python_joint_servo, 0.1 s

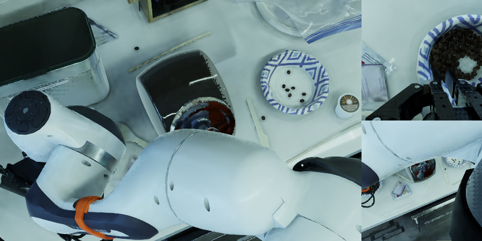R joints 28 24 25 -114 -16 135 86, 375 482 70, 1 0 -100, 39 92 1, 16. Camera 105 267 1118, 33 0 -94, -1 -100 0
arm.servo_j([0.492, 0.411, 0.440, -1.990, -0.287, 2.362, 1.501])
arm.gripper.move(0.016)

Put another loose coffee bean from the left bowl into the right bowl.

arm.servo_j([0.512, 0.466, 0.426, -1.939, -0.302, 2.353, 1.533])
